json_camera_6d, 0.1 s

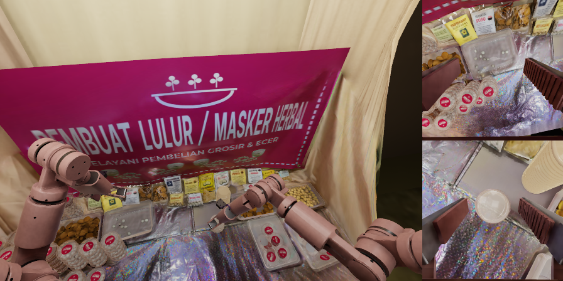R 27 316 814, -29 49 82, 75 -42 51, 68. L -341 202 693, 1 54 84, 100 0 -1, 81. Base. Camera 833, 0 -77 -63
{"right": {"position": [0.027, 0.316, 0.814], "rotation": [-0.596, -0.763, 0.251, 0.749, -0.416, 0.515], "gripper": 0.068}, "left": {"position": [-0.341, 0.202, 0.693], "rotation": [0.009, -0.839, 0.544, 1.000, 0.004, -0.011], "gripper": 0.081}, "base": [0.000, 0.000, 0.000]}

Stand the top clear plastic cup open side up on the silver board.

{"right": {"position": [0.026, 0.317, 0.815], "rotation": [-0.596, -0.763, 0.251, 0.749, -0.416, 0.515], "gripper": 0.069}, "left": {"position": [-0.341, 0.202, 0.693], "rotation": [0.010, -0.839, 0.543, 1.000, 0.004, -0.012], "gripper": 0.081}, "base": [0.000, 0.000, 0.001]}
